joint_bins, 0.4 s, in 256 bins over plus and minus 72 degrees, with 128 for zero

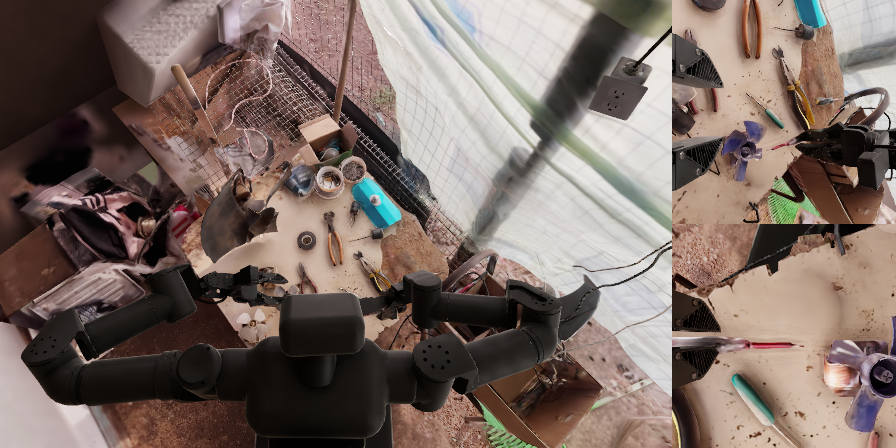R joints -67 -71 107 -145 -4 51 45, 228 -178 41, -6 19 -98, 95 32 0, 14. L joints 93 84 66 -146 44 19 -28, 249 120 189, 12 -76 -64, -99 -15 -1, 47. Camera -43 -29 1354, 40 0 -91, 3 -100 1

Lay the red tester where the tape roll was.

135 130 125 134 131 124 126 63 128 128 128 128 128 128 128 108
